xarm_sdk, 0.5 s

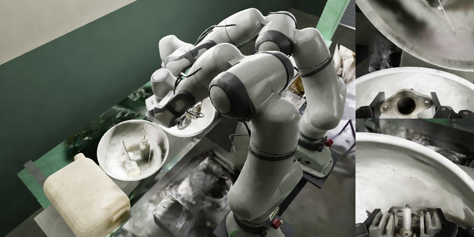R 596 -46 77, -21 3 -98, 26 -96 -9, 75. L 505 92 102, 3 -18 -98, 98 20 -1, 65. Camera -53 671 1070, 44 -48 -76, -74 -67 0
right.set_servo_cartesian([596.0, -46.1, 76.9, -174.9, 10.9, 16.3])
right.set_gripper_position(725)
left.set_servo_cartesian([504.7, 91.5, 102.3, -179.6, 10.3, 101.5])
left.set_gripper_position(628)

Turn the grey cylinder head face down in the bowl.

right.set_servo_cartesian([594.6, -45.6, 116.6, -151.6, 12.4, 20.1])
right.set_gripper_position(338)
left.set_servo_cartesian([514.9, 69.8, 193.7, -186.2, 17.8, 99.2])
left.set_gripper_position(244)
